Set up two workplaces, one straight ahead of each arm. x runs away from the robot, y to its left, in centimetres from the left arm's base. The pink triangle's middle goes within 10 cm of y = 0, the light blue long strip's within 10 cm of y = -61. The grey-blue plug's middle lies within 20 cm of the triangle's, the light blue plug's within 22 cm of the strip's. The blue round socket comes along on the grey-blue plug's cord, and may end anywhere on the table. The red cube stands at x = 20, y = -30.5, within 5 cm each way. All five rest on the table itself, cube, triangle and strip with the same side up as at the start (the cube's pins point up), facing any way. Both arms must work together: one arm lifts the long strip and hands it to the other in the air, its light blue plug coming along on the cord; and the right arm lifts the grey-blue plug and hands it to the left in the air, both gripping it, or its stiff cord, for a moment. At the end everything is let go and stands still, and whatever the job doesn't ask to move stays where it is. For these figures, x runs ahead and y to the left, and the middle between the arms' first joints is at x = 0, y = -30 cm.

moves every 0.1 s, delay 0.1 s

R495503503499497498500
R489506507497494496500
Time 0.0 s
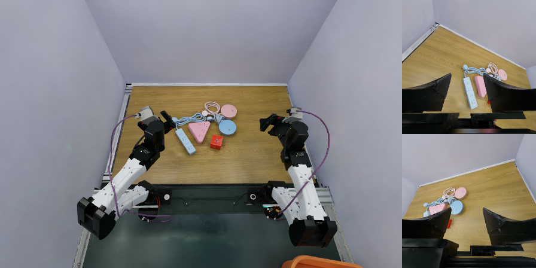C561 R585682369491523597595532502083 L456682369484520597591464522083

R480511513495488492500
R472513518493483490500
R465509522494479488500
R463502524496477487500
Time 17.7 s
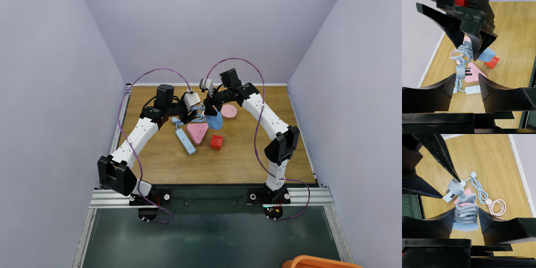C561 R508682384422560518524503597058 L498678377580543542536523409057

R499488500503500502490 L506497512503496499500
R499488500503500502490 L505499512502496499500
R499488500503500502490 L504497512502496499500
R499488500503500502490 L502495510503495499500
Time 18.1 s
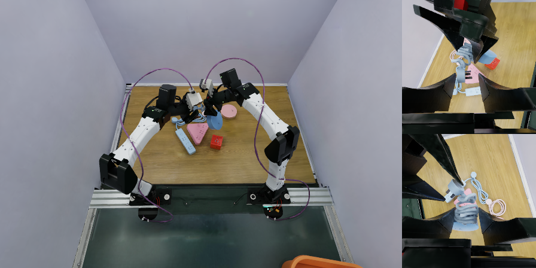C561 R508682384422560518524503597058 L500679378580543542535523409057

R499488500503499502490 L500493509503495499500
R499489500503500502490 L500492508503496499500
R499491501503500502490 L499492508503496498500
R499494501 L499492507503496498500
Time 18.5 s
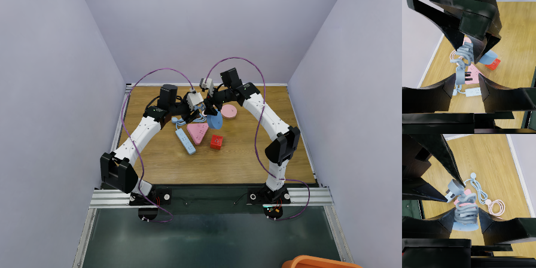C561 R508681384422559518524502597058 L500679379580543542536523410057

R499496501 L499494507503496499500
R498499501 L499494507502496499500
L499495507502496499500
L499494507502496499500
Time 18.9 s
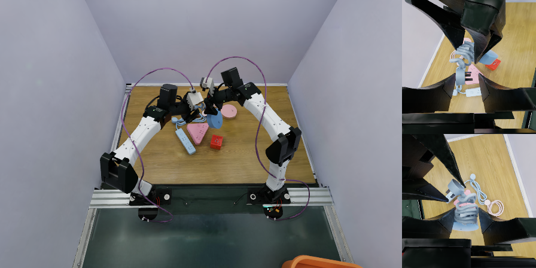C561 R508679384421559519524501597058 L501679379580543543536523410057

L499495507502496499500
L499495507502496499500
L499495506502496499500
L499495506502496499500
L499495507502496499500
L499495506502496499500
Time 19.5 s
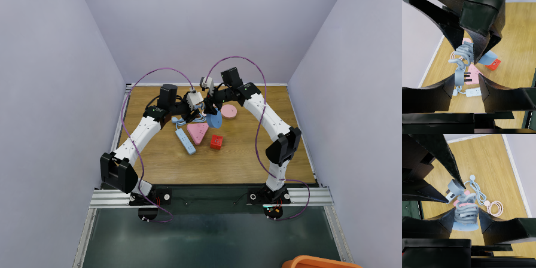C561 R507679384421558520524500597058 L501679379580543543536523410057

R501502500 L499495506502496499500
R501502499 L499495506502496499500
R501502499 L499495506502496499500
R501502499 L499495506502496499500
R501502500 L499495506502497499500
R501502500 L499496505502498499500
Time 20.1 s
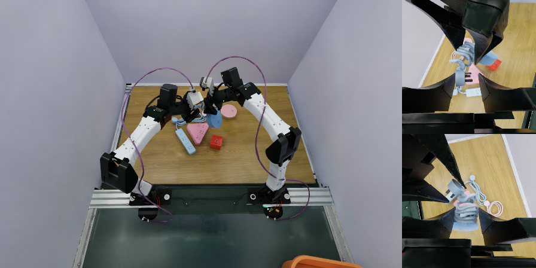C561 R507679384421558520524500597058 L500678380579543544538523410057

R501502499 L500497503
R501502499 L500498502
R501502499 L499498501
R501502499
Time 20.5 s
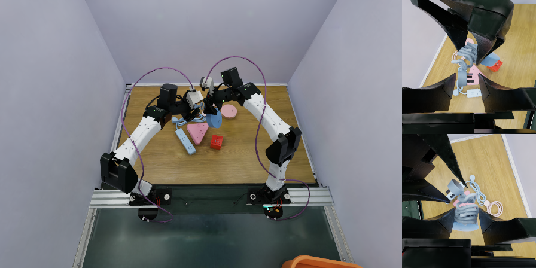C561 R507679384421558520524500597058 L500678381579542546539524411057

R501502500
R501502500 L499499501500500500460
R501502499 L499499501501500500460
R501502499 L499499501500500500460
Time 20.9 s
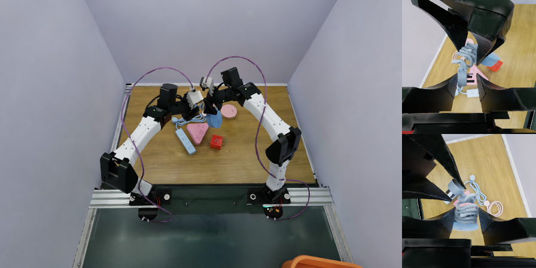C561 R507679384421558520524500597058 L500678381578542546539524411042

R501502500 L500499500500500499464
R501502500 L500499500500500499464
R501502499 L500499500500500500464
R501502500
R501502499
R501502500
R501502500
R501502500499500499514
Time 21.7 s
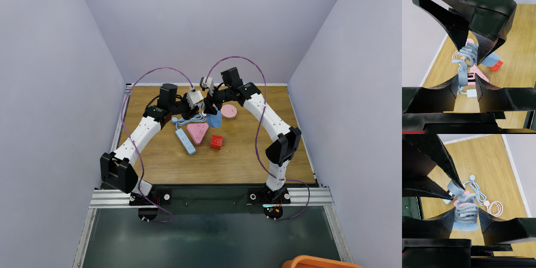C561 R507679384421558520524500597058 L500678381578542546539524411038

R501502500499500499509
R501502500499500499509
R501503500 L500498500
R501506500 L501494501502501498490
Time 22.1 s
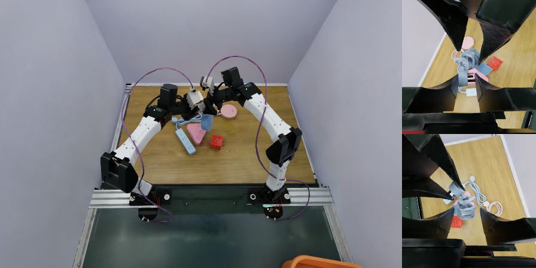C561 R507677384420557520524499597067 L500679381577544546540523411038

R501508500498500498500 L502491501503501498490
R509500499 L502491501504501498490
R517492498 L502491501504501498490
R527486494497503498507 L494491505503498496490
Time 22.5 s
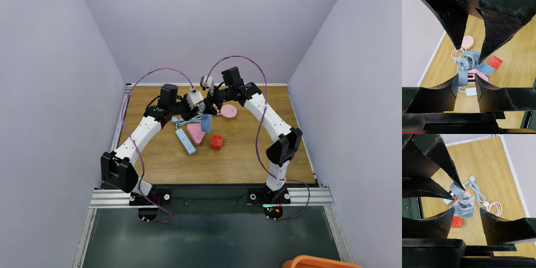C561 R507677384420556520524499597067 L500680381577545546540522411038

R535483491496507497507 L485491509502494495490
R534496488494513495505 L472490514502488492490
R526510487492518494500 L461490519501483490490
R518524490490518493500 L464489516502484491490
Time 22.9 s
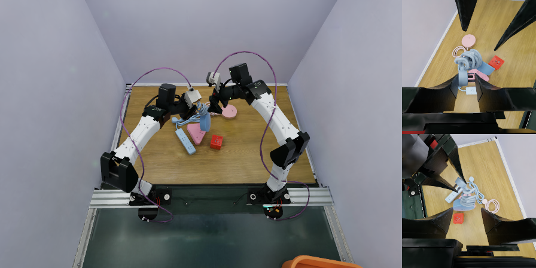C561 R514669381420555524528499596073 L496680383575544549545520413038

R512534497490521492500 L463484516503483490490
R507537501491522492500 L464480516505483489490
R507535501492521493500 L465481515505484489490
R508530500493522493500 L460482517505482489490
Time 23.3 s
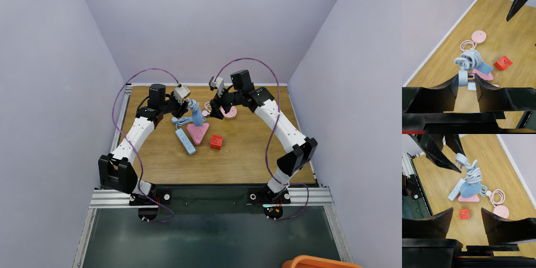C561 R516674376426560531543506590073 L484681388568542560561513422038

R509526501494524494500 L460482518504482490490
R509524502495523494500 L464483516504483490490
R509528501494523494500 L461482517505482490490
R510529501494524493500 L459483517505481490490
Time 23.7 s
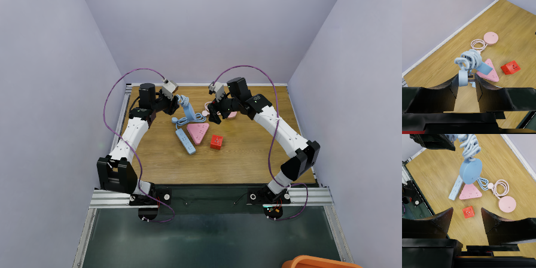C561 R517678373434564539557509582073 L472681393558540571575507434038

R511529502495523493500 L462485516505483491490
R511530500494524493500 L460489516505483492490
R512530500495525493500 L460495515505483492490
R512528500495523493500 L464499513505485493490
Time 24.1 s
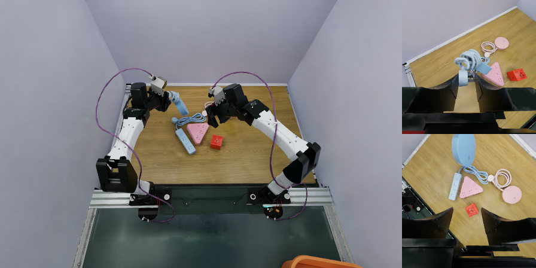C561 R517683371442568546570512570073 L460680398548537580585501448038

R512529499495523492500 L463507513505485495490
R513528500495524492500 L463511512506486497490
R514529499495523492500 L465512512507488498490
R515530497495524492500 L463516513507488499490
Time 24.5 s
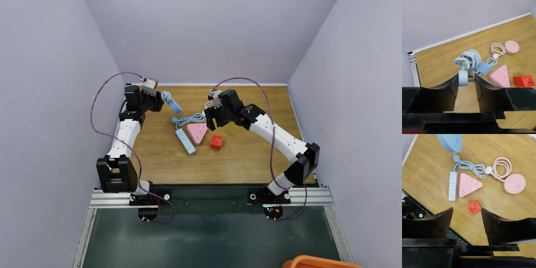C561 R517687368452571552581513557073 L450685400537537585592498461038

R516531496494525491500 L462517514507488499490
R517530496494524491500 L465516513507489500490
R518531495494525490505 L464518510507489500490
R521536494493525488505 L464519508508489500490
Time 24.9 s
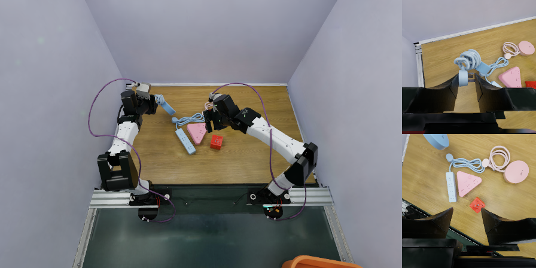C561 R517690366461573556590515542074 L440694402528538588596497471038

R521538493492523487500 L468516507508491500490
R522542492491525486500 L469518501508493500490
R522546491490526486500 L470518497508496501490
R521546493491523485500 L476512496509498501490
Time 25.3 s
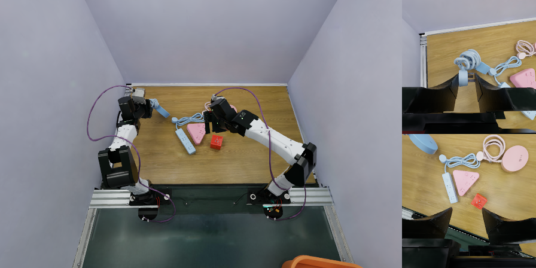C561 R518692363471575559595517525078 L430703402519539590598497480038

R522548492490524484500 L478514493509501501490
R523548492490525483500 L481516491509503501490
R523544493491522484500 L486513492509505502490
R523543494492523484500 L485520489507505502490
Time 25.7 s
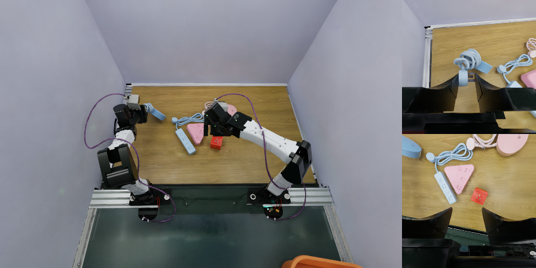C561 R519699360484581557599516506078 L422710399515536592599496485037

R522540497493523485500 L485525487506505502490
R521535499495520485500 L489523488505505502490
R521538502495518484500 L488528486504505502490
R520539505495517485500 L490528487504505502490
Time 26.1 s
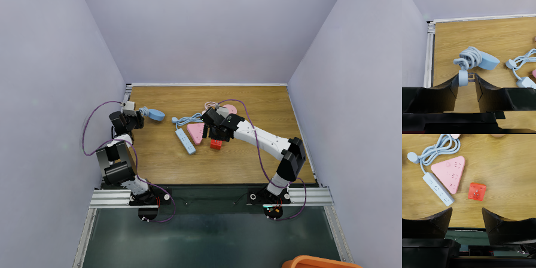C561 R520706358495585552598513488078 L416718395515535593599496485037

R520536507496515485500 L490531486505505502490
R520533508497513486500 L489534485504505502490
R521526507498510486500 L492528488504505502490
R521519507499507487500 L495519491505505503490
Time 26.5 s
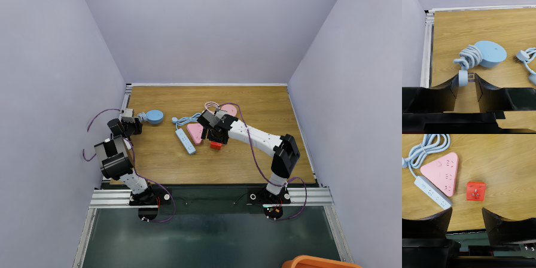C561 R520712358502587549597510477078 L411729392516535592599495485037

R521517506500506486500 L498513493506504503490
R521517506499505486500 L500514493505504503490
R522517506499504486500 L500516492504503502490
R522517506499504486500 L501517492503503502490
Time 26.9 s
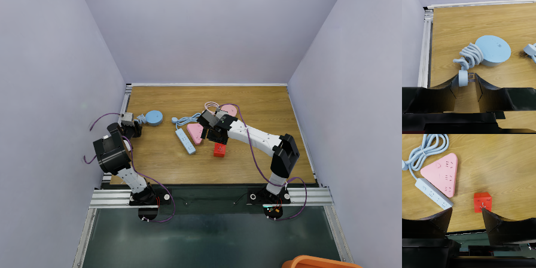C561 R520712359503587549596511475078 L410734391517533593599497483037

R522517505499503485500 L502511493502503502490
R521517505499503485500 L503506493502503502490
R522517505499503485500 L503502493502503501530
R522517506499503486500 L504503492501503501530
